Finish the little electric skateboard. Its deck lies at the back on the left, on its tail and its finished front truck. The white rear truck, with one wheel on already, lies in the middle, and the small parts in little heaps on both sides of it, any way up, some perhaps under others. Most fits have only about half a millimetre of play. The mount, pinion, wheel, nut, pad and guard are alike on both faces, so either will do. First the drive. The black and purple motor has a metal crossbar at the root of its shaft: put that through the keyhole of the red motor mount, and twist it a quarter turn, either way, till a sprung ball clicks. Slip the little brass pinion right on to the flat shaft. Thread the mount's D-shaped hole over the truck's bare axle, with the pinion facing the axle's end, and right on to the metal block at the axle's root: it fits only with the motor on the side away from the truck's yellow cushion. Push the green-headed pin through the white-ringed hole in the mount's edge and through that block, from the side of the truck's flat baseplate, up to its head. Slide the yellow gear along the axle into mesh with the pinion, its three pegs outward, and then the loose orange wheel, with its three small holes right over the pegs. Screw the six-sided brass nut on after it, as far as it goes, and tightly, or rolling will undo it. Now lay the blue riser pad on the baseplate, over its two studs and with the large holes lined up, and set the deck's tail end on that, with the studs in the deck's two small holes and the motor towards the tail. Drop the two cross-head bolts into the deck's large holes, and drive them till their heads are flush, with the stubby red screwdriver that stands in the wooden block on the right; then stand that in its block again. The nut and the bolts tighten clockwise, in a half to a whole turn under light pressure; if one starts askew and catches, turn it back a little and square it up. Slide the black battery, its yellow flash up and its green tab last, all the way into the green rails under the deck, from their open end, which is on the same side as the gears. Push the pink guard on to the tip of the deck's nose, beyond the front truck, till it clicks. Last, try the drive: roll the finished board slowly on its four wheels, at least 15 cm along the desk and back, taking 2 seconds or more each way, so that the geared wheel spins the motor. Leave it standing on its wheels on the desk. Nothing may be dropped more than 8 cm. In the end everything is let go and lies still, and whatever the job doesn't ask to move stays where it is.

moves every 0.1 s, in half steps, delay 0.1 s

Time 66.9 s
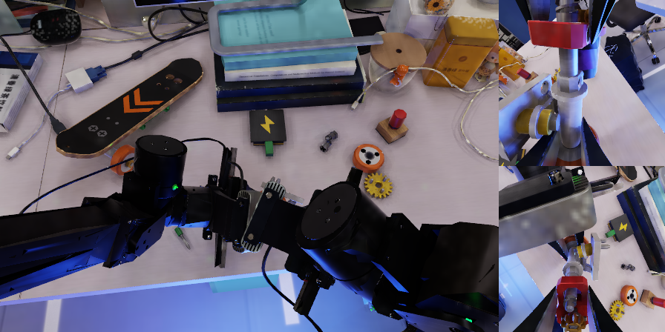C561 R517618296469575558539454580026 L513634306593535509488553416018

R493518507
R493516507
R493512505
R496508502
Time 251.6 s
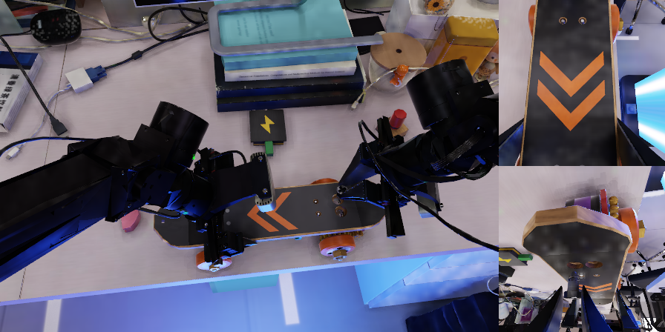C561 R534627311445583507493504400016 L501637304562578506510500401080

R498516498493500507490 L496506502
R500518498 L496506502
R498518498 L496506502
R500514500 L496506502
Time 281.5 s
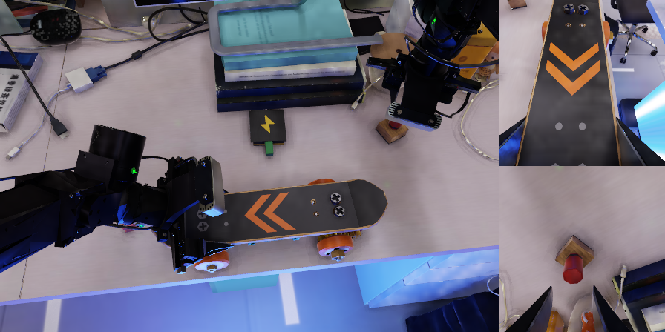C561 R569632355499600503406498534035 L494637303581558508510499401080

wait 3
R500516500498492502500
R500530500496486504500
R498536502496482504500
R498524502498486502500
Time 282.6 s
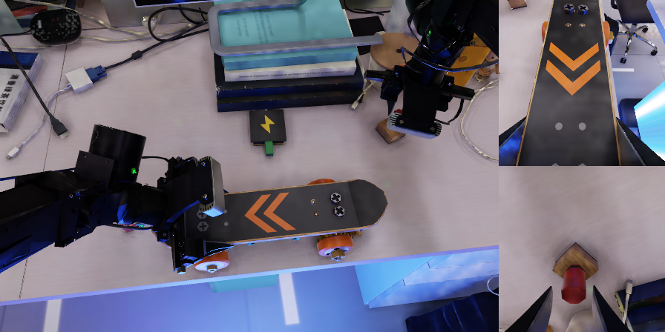C561 R569640355498600500404498527035 L494637303581558508510499401080

R498518502
R498512502
R496508502
R496508500
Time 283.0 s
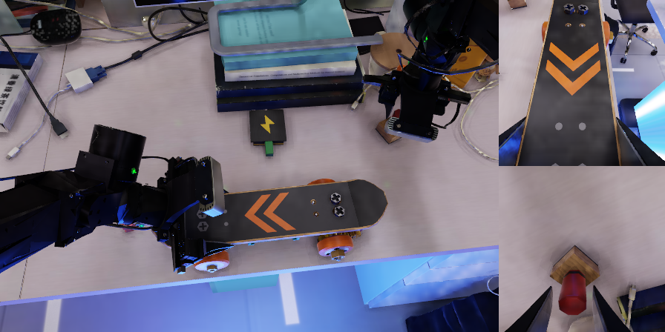C561 R569642355498600501404498527035 L494637303581558508510499401080

R498506500
R498504500
R498502502500496502465
R498502500500496502465
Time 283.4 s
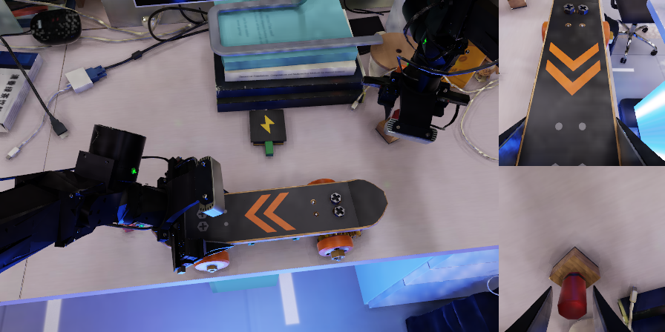C561 R569643355498600500404498527022 L494637303581558508510499401080

R498500500500498500479
R496500500500498500479
R498500500500498500479
hold
hold
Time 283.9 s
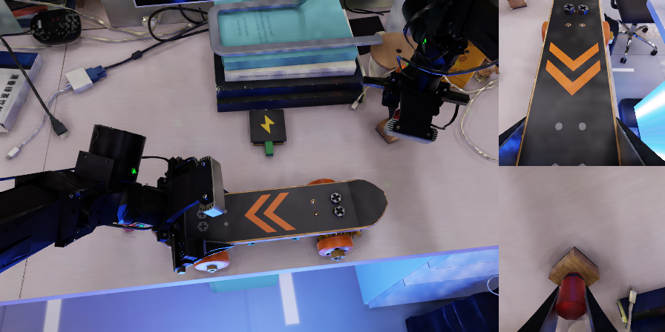C561 R569643355498600500403498526021 L494637303581558508510499401080

hold
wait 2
R500464500504500500490
R498430500508500501490
R482414478508492501490
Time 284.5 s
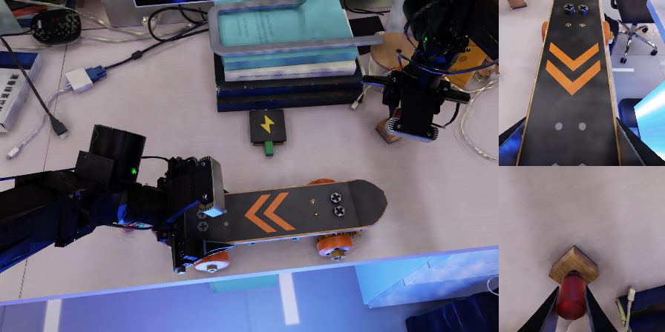C561 R569638355497600502403497526021 L494637303581558508510499401080

R466416456508482501490
R452448441502476500490
R452470441500474498490
R455482445498476498490
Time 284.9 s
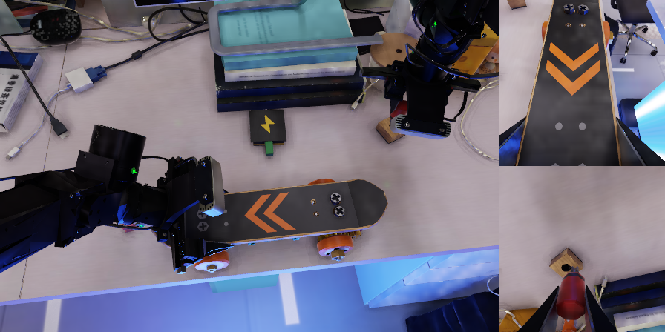C561 R561627345497600503401497513021 L494637303581558508510499401080

R457480447500476498490
R457478445500476498490
R457478447502476498490
R457480445500476498490
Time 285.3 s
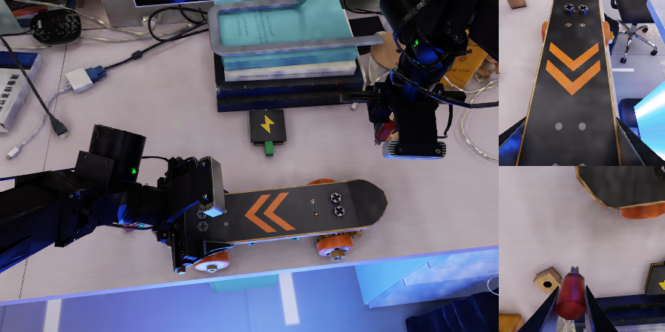C561 R552624334497600501400497497021 L494637303581558508510499401080

R457482445500474498490
R459482445500476496490
R461482446500476496490
R465482450500478496490
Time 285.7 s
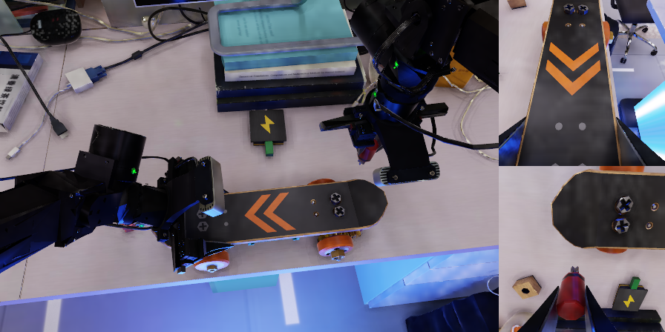C561 R543622324497600500402497480021 L494637303581558508510499401080

R472484457500482496490
R477486465500486496490
R490492479500492498490
R494498483500494498490
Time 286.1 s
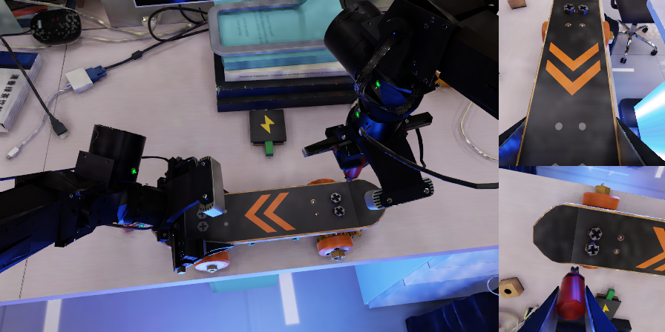C561 R537620317498600499405498470021 L494637303581558508510499401080

R494504483500494498490
R490504485502492498490
R489502489502494498490
R493500491502494498490
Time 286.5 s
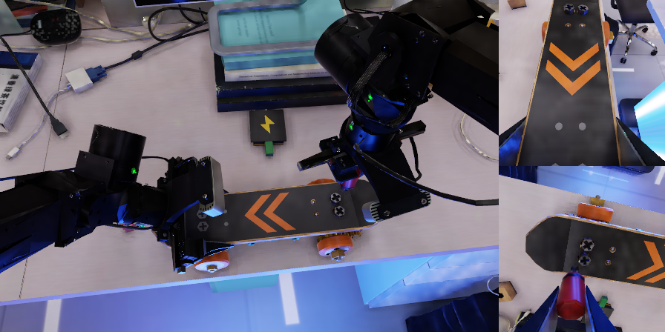C561 R535621313499600498406498467022 L494637303581558508510499401080

R495500491
R495502491502496498490
R495502493504496500490
R498500498
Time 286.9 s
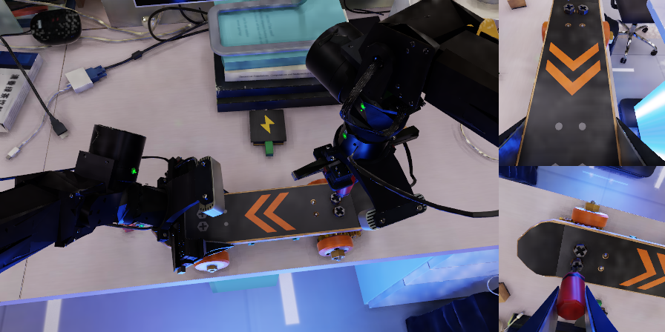C561 R534622311499600497407498464022 L494637303581558508510499401080

R500496502
R500496502
R502496500
R502496502
R502496502
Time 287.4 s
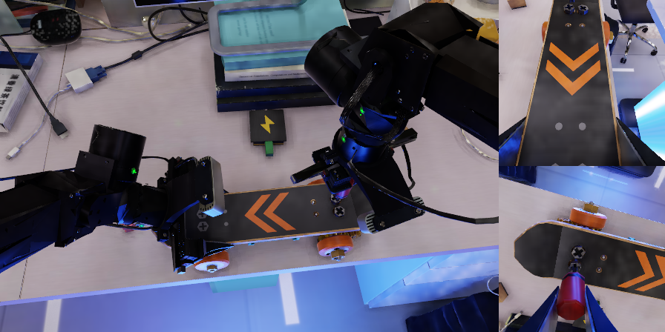C561 R534622311499600498407498463022 L494637303581558508510499401080

hold
hold
hold
hold
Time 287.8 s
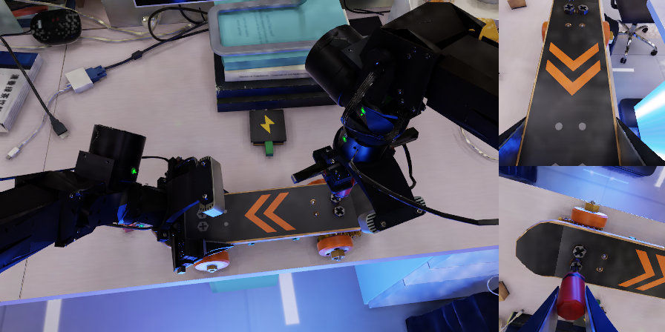C561 R534622311499600499407499463022 L494637303581558508510499401080

hold
R500498500500540500490
R500500500500580500490
R498500500500606500490
R500500500498614500490
R500506500500576504490
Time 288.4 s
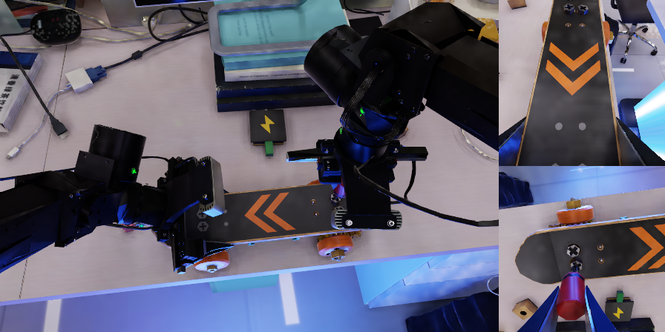C561 R534621312499600500402499518022 L494637303581558508510499401080

R500514500501538508490
R500512502501514506490
R496504504499506506490
R496502500
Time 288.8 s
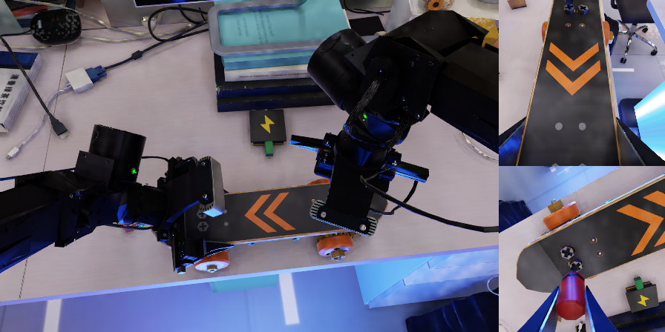C561 R535623312497600502406497533022 L494637303581558508510499401080

R496502498
hold
hold
hold
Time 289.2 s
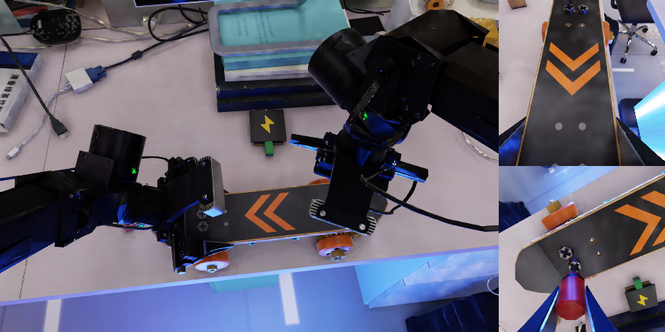C561 R534623312496600501406496533022 L494637303581558508510499401080

hold
hold
R502502500
R504504500
R502506500
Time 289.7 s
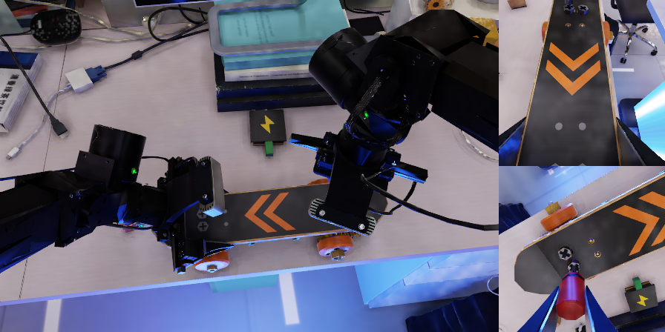C561 R534623312496600501406496534022 L494637303581558508510499401080

R500508498
R500510498
R500512500
R500506500
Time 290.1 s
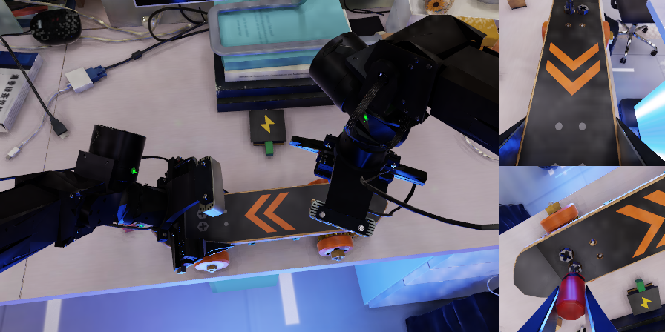C561 R535625312496600501406496534022 L494637303581558508510499401080

hold
hold
hold
R500506500
R500512500
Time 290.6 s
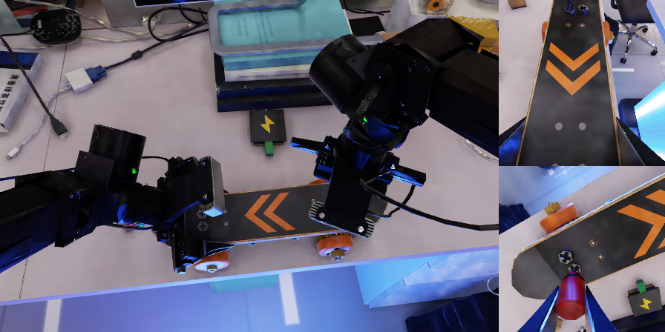C561 R535626312496600501406496534022 L494637303581558508510499401080

R500508500500516500490
R500506498500532500490
R500506498498570502490
R500506498496598502490
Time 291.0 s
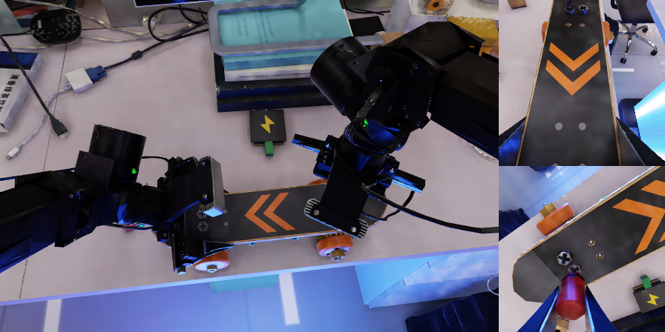C561 R535626312496600502415495552022 L494637303581558508510499401080

R498506500494616501490
R498506500494622501490
R496506498496596502490
R496504498498568502490
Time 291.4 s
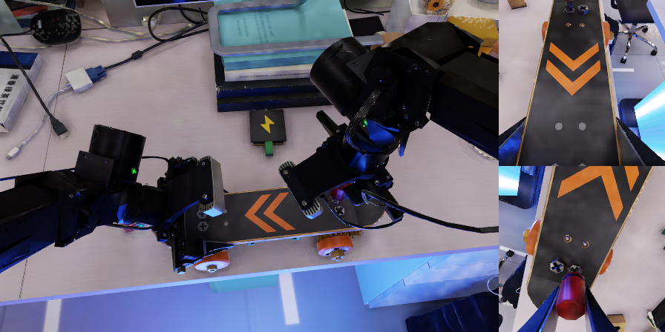C561 R536626311496600502467497594022 L494637303581558508511499401080

R496504500498578502490
R496504500496600502490
R496504500496616502490
R496504502496622502490
